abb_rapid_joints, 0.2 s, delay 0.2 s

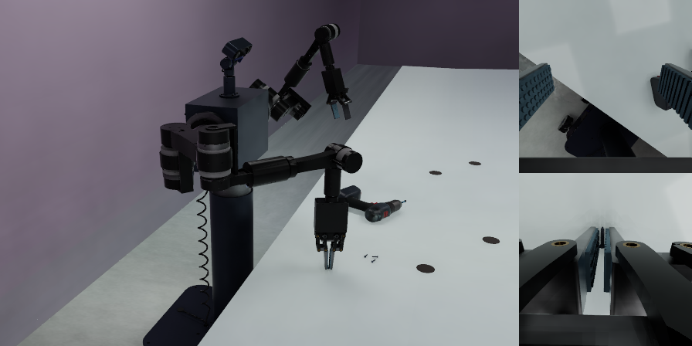R joints 1 49 -88 91 91 -63, 463 -254 17, 0 0 -100, 94 35 0, 5. L joints -53 -8 -114 78 -124 119, 344 493 269, 29 -2 -96, 62 -76 21, 84. Torso joints 81. Base. Camera 760 -1741 853, -31 89 -34, 94 33 0
T_ROB_R: MoveAbsJ [0.8,49.0,-88.1,90.7,90.6,-63.2], vmax, fine, tool0;
T_ROB_R: g_MoveTo 5.4;
T_ROB_L: MoveAbsJ [-52.7,-8.2,-114.0,77.7,-123.7,119.5], vmax, fine, tool0;
T_ROB_L: g_MoveTo 84.4;
Set_torso [81.0];
Set_base [0.0,0.0,0.0];

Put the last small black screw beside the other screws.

T_ROB_R: MoveAbsJ [2.8,50.7,-86.3,91.9,92.0,-60.6], vmax, fine, tool0;
T_ROB_R: g_MoveTo 7.7;
